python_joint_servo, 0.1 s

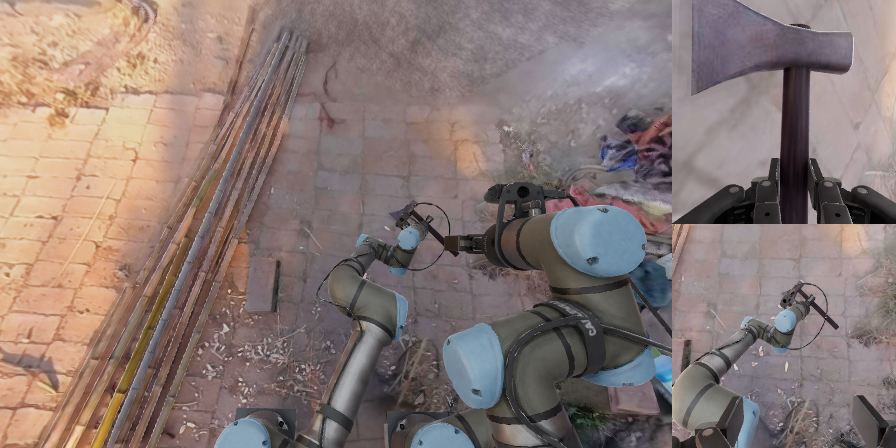R joints -73 -54 -112 -79 84 16, 367 -259 782, 46 1 -89, -2 -100 -2, 87. L joints -115 -188 -33 -1 83 -71, 816 -369 120, 63 -42 -65, 40 -54 74, 26. Camera 66 9 1353, 52 2 -86, 2 -100 -1
right.servo_j([-1.281, -0.941, -1.952, -1.379, 1.469, 0.283])
right.gripper.move(0.087)
left.servo_j([-2.011, -3.278, -0.574, -0.026, 1.442, -1.248])
left.gripper.move(0.026)

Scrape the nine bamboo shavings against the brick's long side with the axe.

left.servo_j([-2.022, -3.420, -0.321, -0.062, 1.538, -1.366])
left.gripper.move(0.000)
